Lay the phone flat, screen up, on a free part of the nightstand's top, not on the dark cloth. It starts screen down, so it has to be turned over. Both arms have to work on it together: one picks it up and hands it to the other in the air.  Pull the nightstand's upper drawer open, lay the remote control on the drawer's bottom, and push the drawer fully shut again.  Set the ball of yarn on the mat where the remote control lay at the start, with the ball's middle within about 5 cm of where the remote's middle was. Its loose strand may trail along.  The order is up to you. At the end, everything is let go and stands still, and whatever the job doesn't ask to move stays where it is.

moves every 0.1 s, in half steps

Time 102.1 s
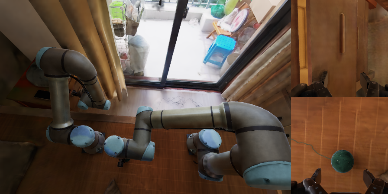C561 R474715273501600500498500400081 L350773396431571513570571488064

R498484500 L480502502
R500490500 L482502502
R500494500 L484500502
L482500502
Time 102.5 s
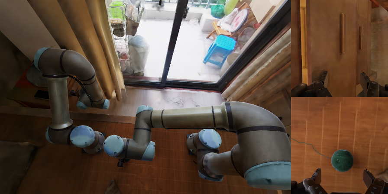C561 R474714273501600500498500400081 L346773396430571513570571488064

L486500502
L486500502
L488500501
L488502501
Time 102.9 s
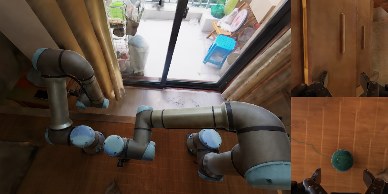C561 R474713273500600500498500400081 L344773397430571513570571488064

L490502501
L492502501
L492500501
L494500501
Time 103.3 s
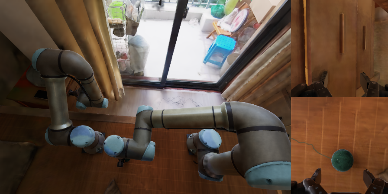C561 R474713273500600500498500400081 L343774397430571513570571488064

L494500501
L496500500
L494500501
L494502501
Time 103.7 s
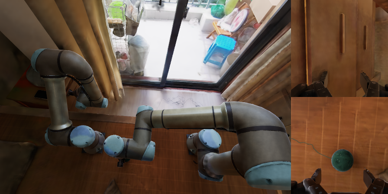C561 R474713273500600500498500400081 L342773397430571513570571488064

L494502501
L496502500
L496500500
L496500500
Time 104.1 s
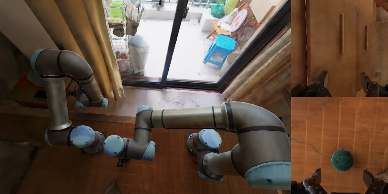C561 R474713273500600500498500400081 L341774397430571512570571488064

L494500501
L494500501
L494500501
hold
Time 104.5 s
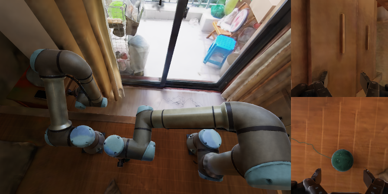C561 R474713273500600500498500400081 L340773398430571513570571488064

L496502498
hold
hold
hold
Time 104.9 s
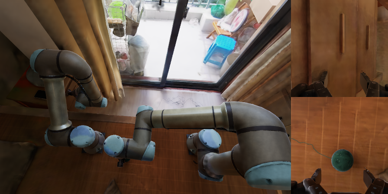C561 R474713273500600500498500400081 L339774398430571513570571488064

hold
L500500500
L498500500
hold
L496500500
hold
L496500500
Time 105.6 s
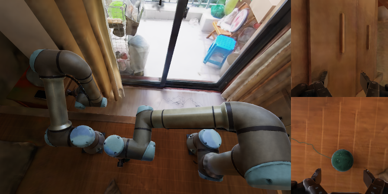C561 R474713273500600500498500400081 L339774398431571512570571488064

hold
L496500500
hold
L496500502
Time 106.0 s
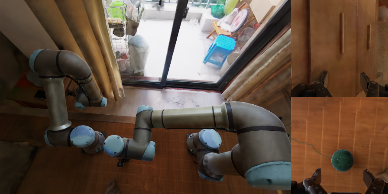C561 R474713273500600500498500400081 L338774398431571512570571488064

hold
L496500500
hold
L496500500
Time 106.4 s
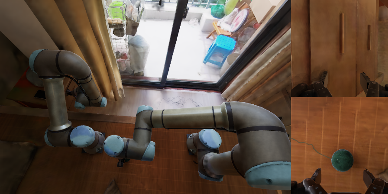C561 R474713273500600500498500400081 L338774398431571513570571488064

hold
L496500500
L500500500
hold
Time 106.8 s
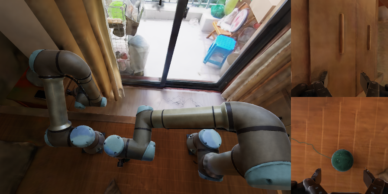C561 R474713273500600500498500400081 L338774398431571513570570488064

L502498500
hold
L516486496
L530472495
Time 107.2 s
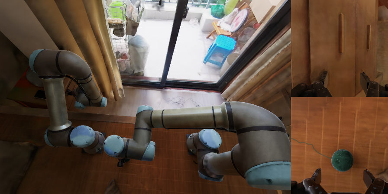C561 R474713273500600500498500400081 L340773397431571512570571488064

L555448492
L571436490
L551452492
L522478498
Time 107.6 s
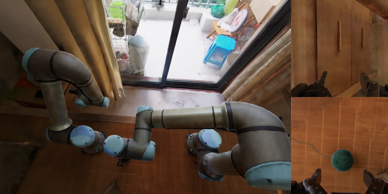C561 R474713273500600500498500400081 L349764396431571512570571488064

hold
hold
hold
hold
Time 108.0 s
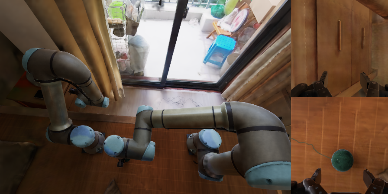C561 R474713273500600500498500400081 L349764396431571512570571488064

hold
hold
hold
hold
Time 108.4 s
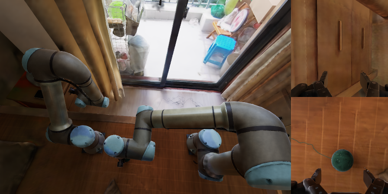C561 R474713273500600500498500400081 L349764396430571512570571488064

hold
hold
hold
hold
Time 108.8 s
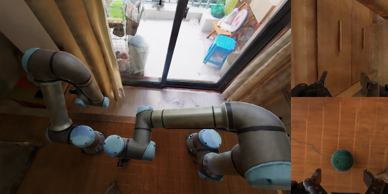C561 R474713273500600500498500400081 L349764396430571512570571488064

done
